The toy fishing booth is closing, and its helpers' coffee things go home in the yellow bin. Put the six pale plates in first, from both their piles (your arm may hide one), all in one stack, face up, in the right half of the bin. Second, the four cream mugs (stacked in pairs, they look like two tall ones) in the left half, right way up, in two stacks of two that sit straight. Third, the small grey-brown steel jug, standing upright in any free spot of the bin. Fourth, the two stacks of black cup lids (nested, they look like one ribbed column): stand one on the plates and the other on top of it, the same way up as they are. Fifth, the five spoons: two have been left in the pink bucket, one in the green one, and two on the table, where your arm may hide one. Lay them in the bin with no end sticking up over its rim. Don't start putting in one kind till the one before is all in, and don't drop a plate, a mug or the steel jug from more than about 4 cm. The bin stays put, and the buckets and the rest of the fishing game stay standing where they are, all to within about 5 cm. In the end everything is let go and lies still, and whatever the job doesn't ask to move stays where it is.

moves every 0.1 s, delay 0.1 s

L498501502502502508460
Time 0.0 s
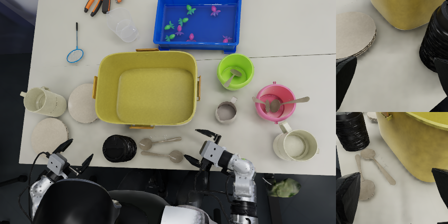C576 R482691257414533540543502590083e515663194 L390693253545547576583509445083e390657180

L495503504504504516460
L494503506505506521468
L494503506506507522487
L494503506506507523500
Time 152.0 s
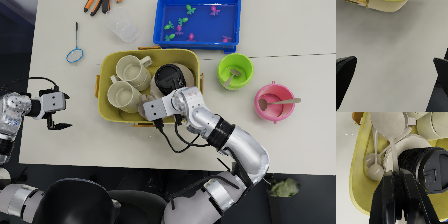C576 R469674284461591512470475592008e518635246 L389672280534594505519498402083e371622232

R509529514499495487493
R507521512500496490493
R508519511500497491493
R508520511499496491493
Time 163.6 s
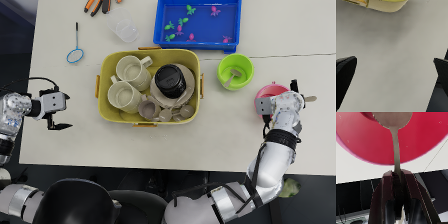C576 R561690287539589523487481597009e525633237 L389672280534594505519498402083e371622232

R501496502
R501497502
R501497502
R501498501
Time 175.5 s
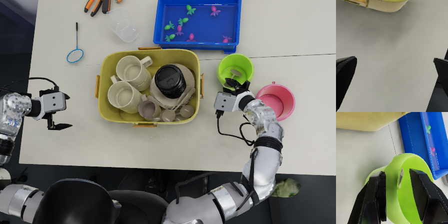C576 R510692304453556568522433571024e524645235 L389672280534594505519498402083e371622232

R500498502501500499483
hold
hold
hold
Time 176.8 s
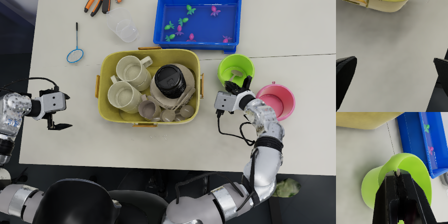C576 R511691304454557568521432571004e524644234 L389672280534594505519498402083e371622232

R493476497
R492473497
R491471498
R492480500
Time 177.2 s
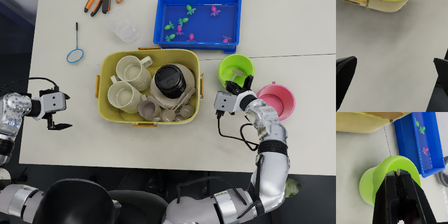C576 R511684302455558568520433571004e527638231 L389672280534594505519498402083e371622232

R494488501
R496494502
R498494503
R499494503
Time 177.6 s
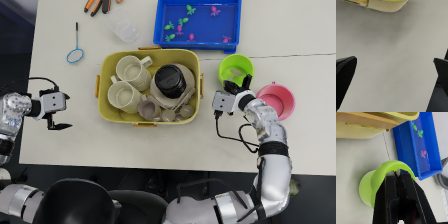C576 R509681302454558567520433572004e528635230 L389672280534594505519498402083e371622232

R498494503
R498496502
R499497501
R499498501
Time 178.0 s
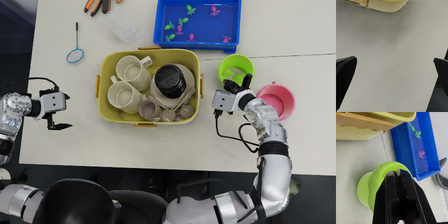C576 R509680302454557568521433571004e528635230 L389672280534594505519498402083e371622232

hold
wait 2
R492485499497498495497
R485470497494496490497
R478459494490494486497
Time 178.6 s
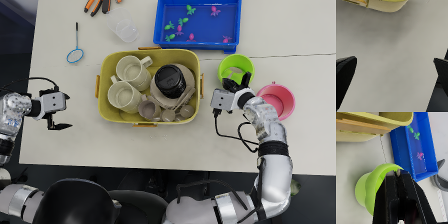C576 R508676303455558567518432571004e528633230 L389672280534594505519498402083e371622232

R474459491488493485497
R470458488487492484497
R469458486487492482497
R470469485489492484497
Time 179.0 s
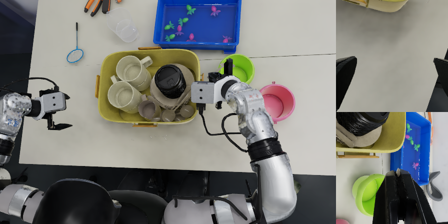C576 R497658301459573555498439579004e527623230 L389672280534594505519498402083e371622232

R472481484491493487497
R473487483492494490497
R482492489496496493497
R480498489495497492497
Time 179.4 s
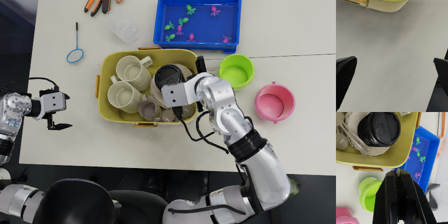C576 R485649295464583543481449584004e524620236 L389672280534594505519498402083e371622232

R474503487494496490497
R467503485493495489497
R481505490495498491497
R482510491495500491497
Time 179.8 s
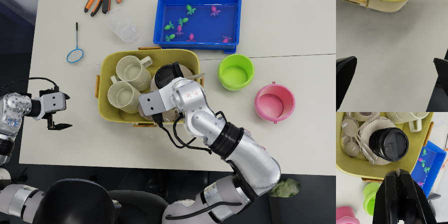C576 R474648290469589534470457585004e519618243 L389672280534594505519498402083e371622232

R477515490494500490497
R470518488493499488497
R485513494496501491497
R486516495496502491497
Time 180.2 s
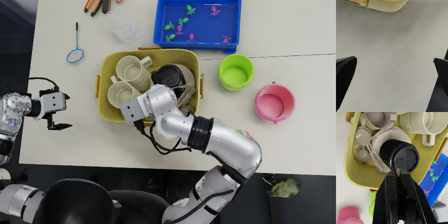C576 R464653285478594526462468587004e511617251 L389672280534594505519498402083e371622232

R482520494495502490497
R475524492494501488497
R484529497494504486497
R489534500494504485497
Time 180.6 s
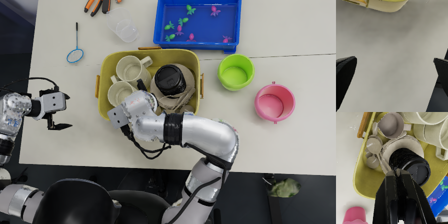C576 R456660281489598517457480588004e500617257 L389672280534594505519498402083e371622232

R494532502495504486497
R498533504495504486497e471506506
R502538506494505486497e471510505
R504533505495504487497
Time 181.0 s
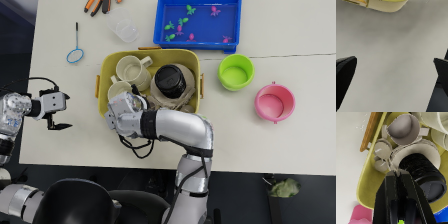C576 R452673280506599508458495590004e489621260 L389672280534594505519498402083e371622232

R506530507497503488497
R508531507496503488497
R507527507498502492497
R506521507501501495497
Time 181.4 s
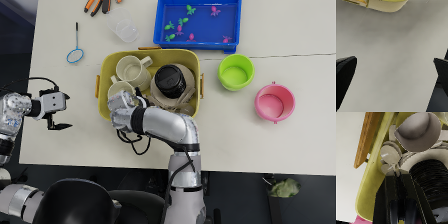C576 R453684280518598500461508592004e481625261 L389672280534594505519498402083e371622232

R504516506503500497497
R502515505503499498497
R502512505503499498497
R502510505503499498497
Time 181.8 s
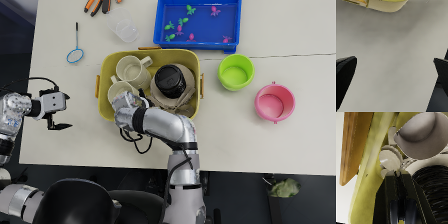C576 R454690280520598499462509592004e480630261 L389672280534594505519498402083e371622232

R502506504503499498497
R502503504502499498497
R502501504502499498497
R502500503502499498497
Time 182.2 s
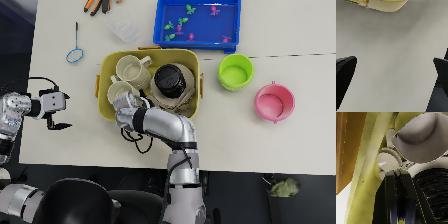C576 R454692281520598500462508592004e479631261 L389672280534594505519498402083e371622232

R502500502502499498523
R502501502502499498523
R502500502501500498515
R502500502
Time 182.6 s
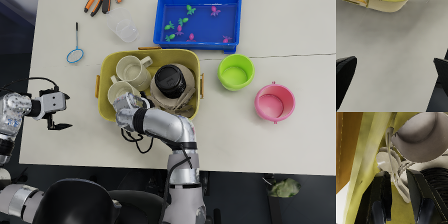C576 R454692281521598501461508592024e479631261 L389672280534594505519498402083e371622232

hold
hold
hold
hold
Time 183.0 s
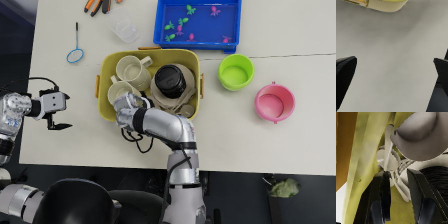C576 R454693281522598501461508592025e479631261 L389672280534594505519498402083e371622232

hold
R499494500
R499488500
R498483500
R498481498
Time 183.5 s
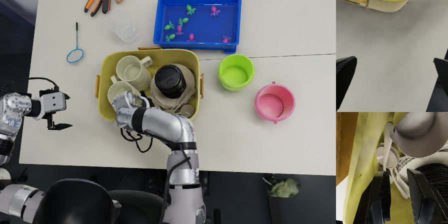C576 R454690282523597502461507592025e479630261 L389672280534594505519498402083e371622232

R497480497
R497480497
R510475500501496497500
R524471502503493494500e515468496
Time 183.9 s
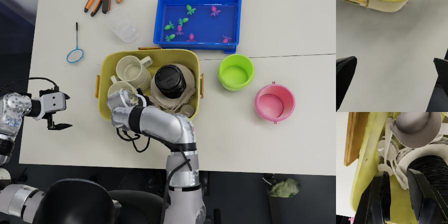C576 R454683282523597502461507592025e480624261 L389672280534594505519498402083e371622232

R538467494502493494540e530462492
R544469482499496497540
R536478477497500500540
R521487479496501502524
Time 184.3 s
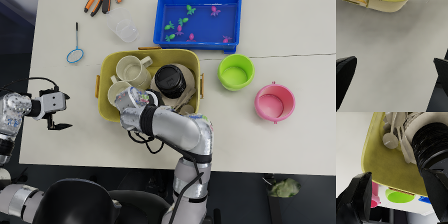C576 R468670281527596508457505590065e490613258 L389672280534594505519498402083e371622232

R512492483496501503511
R508492488498502503500
R506493490498502503500e508489491
R504495492499502502500e505489492
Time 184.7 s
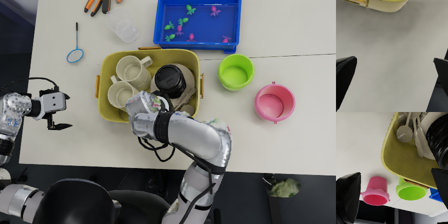C576 R474667276525597504459507591082e498609255 L389672280534594505519498402083e371622232

R506497492498502502500
R506499492498501502500
R505497494
R504497494498501501500
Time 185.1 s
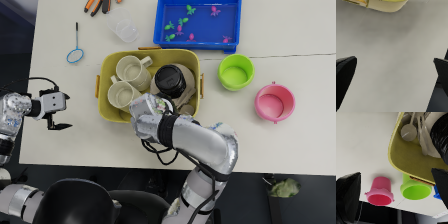C576 R476665274523597503461507592082e500606252 L389672280534594505519498402083e371622232

R502498496
R501499497
R500500498
hold
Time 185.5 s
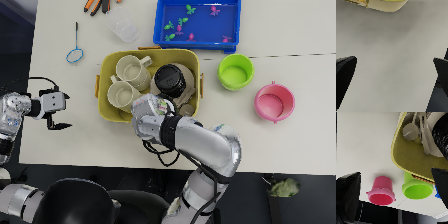C576 R477664273522597502461507592082e502606251 L389672280534594505519498402083e371622232

hold
hold
hold
hold
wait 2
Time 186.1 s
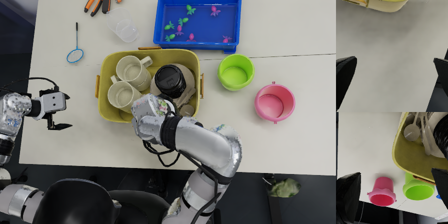C576 R477664273522597501461508592082e502606251 L389672280534594505519498402083e371622232

hold
hold
hold
hold
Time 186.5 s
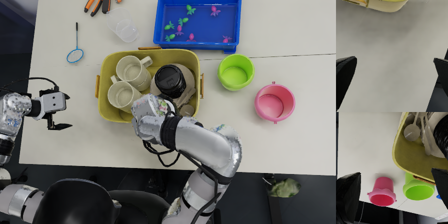C576 R477664273522597501461508592082e502606251 L389672280534594505519498402083e371622232

hold
hold
hold
hold
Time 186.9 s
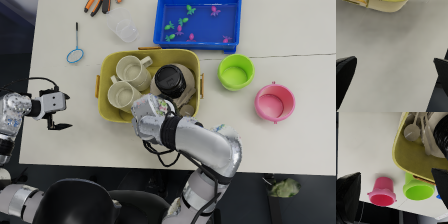C576 R477664273522597501461508592082e502606251 L389672280534594505519498402083e371622232

done
